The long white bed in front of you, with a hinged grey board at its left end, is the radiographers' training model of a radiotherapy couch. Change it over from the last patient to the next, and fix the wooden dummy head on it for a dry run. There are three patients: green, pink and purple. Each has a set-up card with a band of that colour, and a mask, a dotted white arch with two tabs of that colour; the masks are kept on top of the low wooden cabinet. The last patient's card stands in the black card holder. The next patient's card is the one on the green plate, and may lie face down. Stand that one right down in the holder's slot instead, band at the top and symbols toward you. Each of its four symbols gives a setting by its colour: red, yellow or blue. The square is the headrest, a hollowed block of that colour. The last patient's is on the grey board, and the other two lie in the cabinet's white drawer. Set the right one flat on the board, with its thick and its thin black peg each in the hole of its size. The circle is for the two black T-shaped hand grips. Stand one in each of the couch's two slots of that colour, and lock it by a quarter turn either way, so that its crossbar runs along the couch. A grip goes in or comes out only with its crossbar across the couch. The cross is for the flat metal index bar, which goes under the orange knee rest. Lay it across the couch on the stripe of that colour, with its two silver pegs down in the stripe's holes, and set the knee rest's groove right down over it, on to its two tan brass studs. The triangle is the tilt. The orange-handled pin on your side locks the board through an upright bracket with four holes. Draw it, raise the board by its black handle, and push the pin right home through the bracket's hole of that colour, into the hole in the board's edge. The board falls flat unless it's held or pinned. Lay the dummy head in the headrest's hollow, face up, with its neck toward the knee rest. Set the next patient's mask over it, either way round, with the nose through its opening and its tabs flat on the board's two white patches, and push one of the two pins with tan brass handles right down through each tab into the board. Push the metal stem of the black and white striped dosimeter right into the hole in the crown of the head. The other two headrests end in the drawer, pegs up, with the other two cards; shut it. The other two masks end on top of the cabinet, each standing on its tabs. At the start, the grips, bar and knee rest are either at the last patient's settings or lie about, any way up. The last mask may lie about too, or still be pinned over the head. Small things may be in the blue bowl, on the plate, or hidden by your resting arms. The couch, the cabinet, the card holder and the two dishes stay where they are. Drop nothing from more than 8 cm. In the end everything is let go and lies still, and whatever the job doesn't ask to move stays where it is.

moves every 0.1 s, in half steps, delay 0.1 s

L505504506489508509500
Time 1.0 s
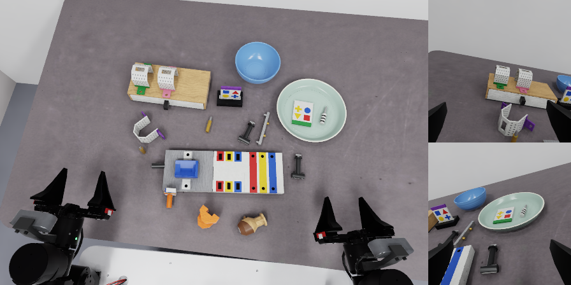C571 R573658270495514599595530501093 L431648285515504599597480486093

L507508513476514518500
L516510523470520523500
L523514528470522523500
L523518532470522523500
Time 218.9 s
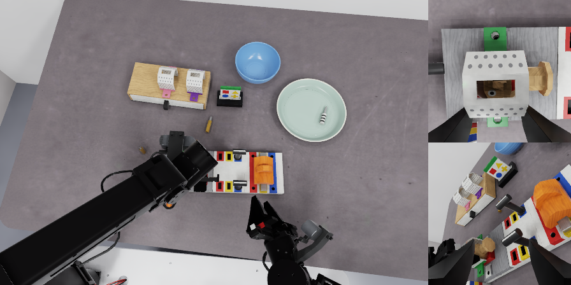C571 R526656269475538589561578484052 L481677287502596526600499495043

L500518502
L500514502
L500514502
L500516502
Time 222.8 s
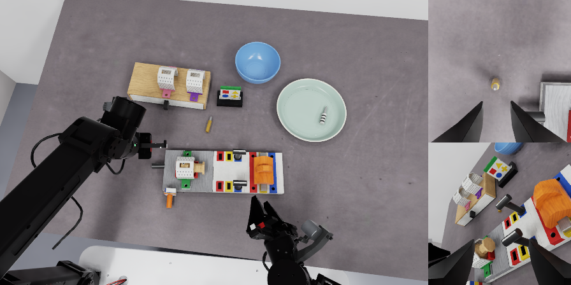C571 R526656269475538589561578484052 L451673305500596526600501499025

L502512504
L502516504
L503516506
L502510504
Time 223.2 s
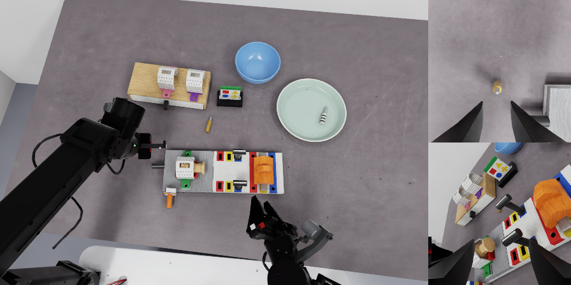C571 R526656269475538589561578484052 L450676305500597526600501499025

L502504502
L504500502
L504500500
L504500500
L504500500
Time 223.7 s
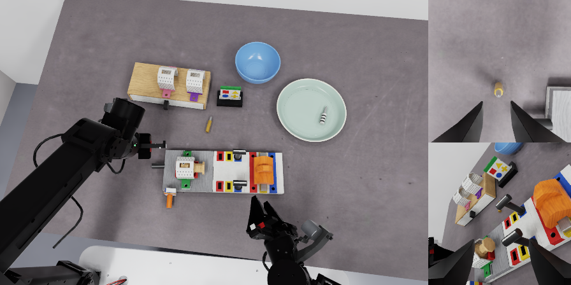C571 R526656269475538589561578484052 L450676305500597526600500498025

hold
hold
hold
hold
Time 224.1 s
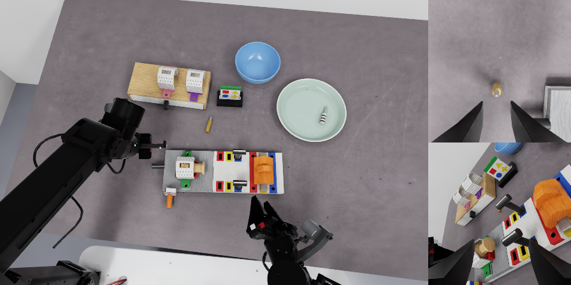C571 R526656269475538589561578484052 L451676305501597526600500498025

L500510502500496500500
L500518504
L500522504
L500514502
L498512504
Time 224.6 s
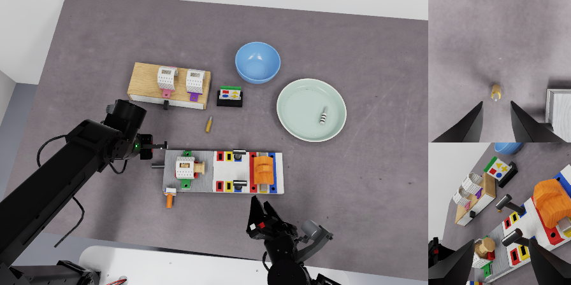C571 R526656269475538589561578484052 L451679306501597526600500499025

L498514504500496500500
L498516502
L500516502
L500512502
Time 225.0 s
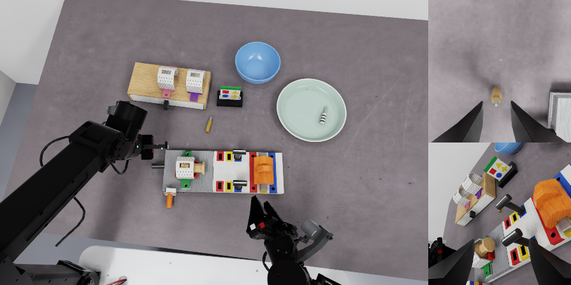C571 R526656269475538589561578484052 L451681306501597526600499500025

L498508502500496500475
L498504502500496500475
L498502500500498500490
hold
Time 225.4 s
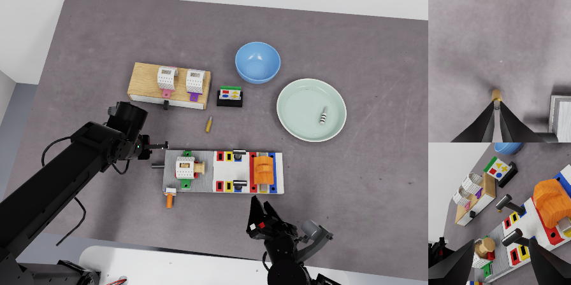C571 R526656269475538589561578484052 L451682306501597526600499501005

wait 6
R496496504501486506500 L500486500
R493494511501472514500 L500470500
R485490517502462518500 L506458497503504484496
R477488518502458518500 L512454497505506467496
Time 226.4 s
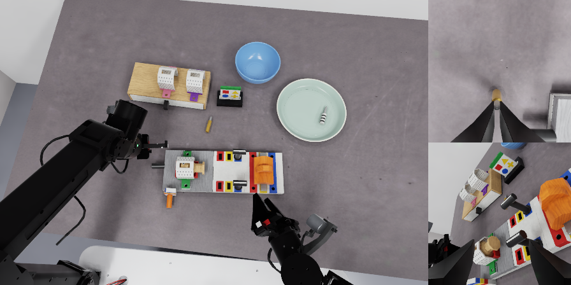C571 R526656271465536586557581489052 L450680306502597526600498501005

R472484519504456518474 L526456494504510459496
R472482519504456520474 L537458491504512457496
R472480519504456520486 L543458486506512457496
R470476521504456520500 L543458486506512457496
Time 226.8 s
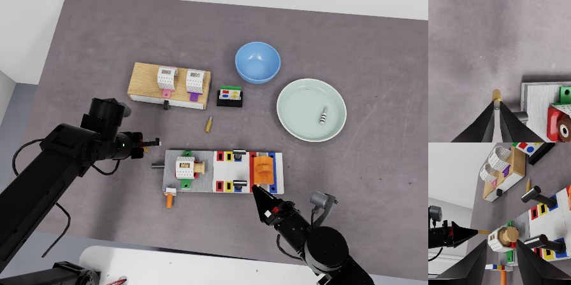C571 R524654277441531575548588502028 L454673304526593527597474498005

R468470523506456522500 L547456486508512457496
R468466523508456523500 L551454485508512455496
R468466521508456521500 L553452485508512455496
R470468519508458521500 L553452485508512455496
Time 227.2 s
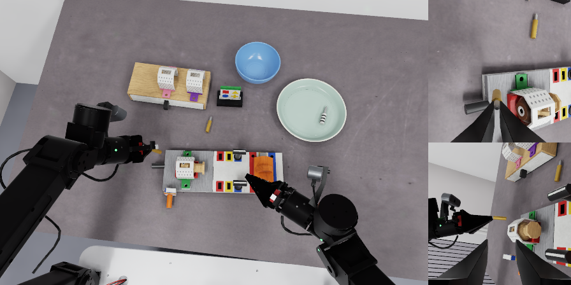C571 R519651283421522557535593512027 L462666301551582528586450492005

R469470517506458522500 L553452483508512455496
R469472515506458522500 L553452483508510453496
R469474511506458522500 L553450483508510453496
R469478509504460522500 L553448483508510453496
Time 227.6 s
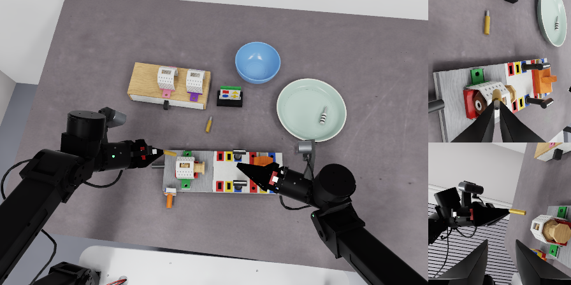C571 R513648288407510536518596521027 L471660297572564527569428486005

R470482503504460522500 L553448481508512455496
R470484499504460522500 L553450481508512455496
R469488493503474514500 L549452484510512455496
R471490492503488506500 L543454484510510459496
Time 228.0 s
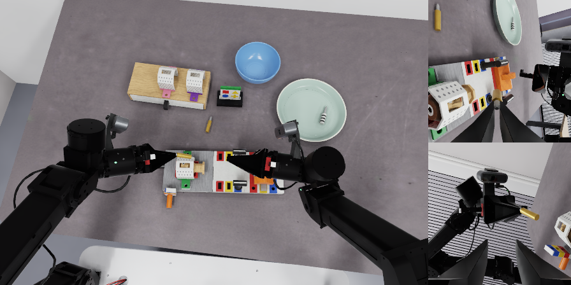C571 R508645291401497514500597524027 L480654294588542524546413482005

R475496494 L531458489509508471496
R488502497 L527462492508508473496
R496504500 L523468490508508475496
R498506500 L521472490508508477496
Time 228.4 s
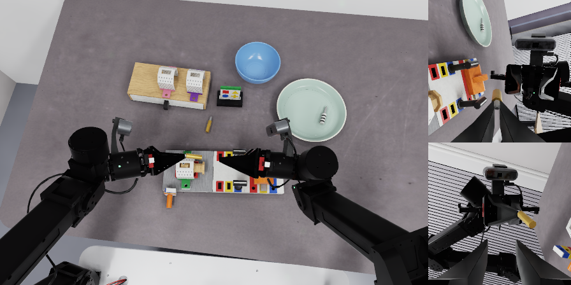C571 R504644290401495510498597525027 L485650292594524522529407479005

R500504500 L519472490508508479496
R500504500 L517474490506508479496
R500504500 L517474490506508479496
R500504500 L513476493507506485496
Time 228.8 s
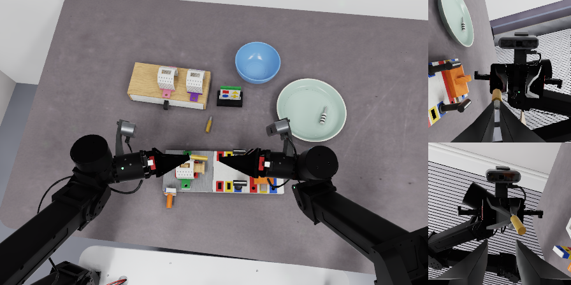C571 R504644290401495510498597525027 L488648291597512520517404477005

L511478493508506481496
L511482493508506477496
L507482491507506483496
L505478493507506491496
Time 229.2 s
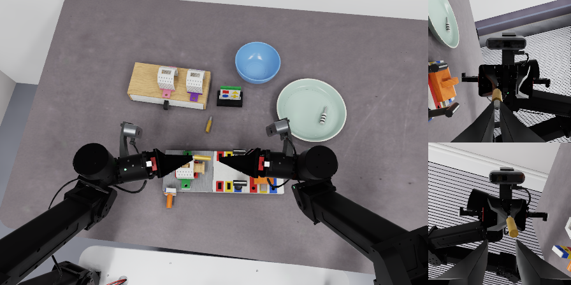C571 R504644290401495510498597525027 L490647291598501519506403476005

L503486494506504497496
L504492496506504499496
L504492496506502499496
L504492496506502499496
L502492498
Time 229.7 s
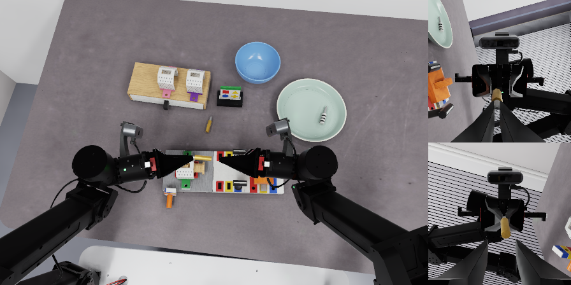C571 R504644290401495510498597525027 L490645290598499518504403475005

L500494500
hold
hold
hold
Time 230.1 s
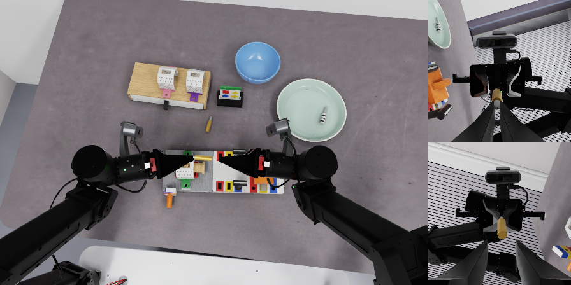C571 R504644290401495510498597525027 L490645290599499517503404473005

R482500500
R470498503
R466498505
R481498508
R484498505502500500500
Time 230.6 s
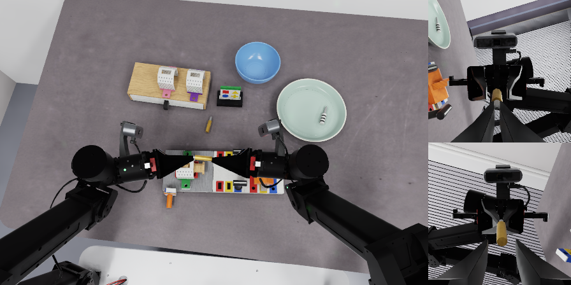C571 R500644290400495509497597524027 L490645290599499517503404473005

R482496506
R480498504
R482498506
R484498505
